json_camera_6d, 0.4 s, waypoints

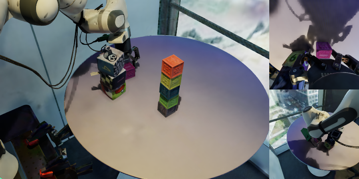R -38 -89 1220, 12 85 51, 86 -35 38, 86. Camera 807, 0 -72 -69
{"arm": {"position": [-0.038, -0.089, 1.220], "rotation": [-0.502, -0.393, 0.771, 0.857, -0.347, 0.381], "gripper": 0.086}}

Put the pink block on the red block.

{"arm": {"position": [-0.034, -0.091, 1.224], "rotation": [-0.502, -0.384, 0.775, 0.855, -0.354, 0.379], "gripper": 0.026}}
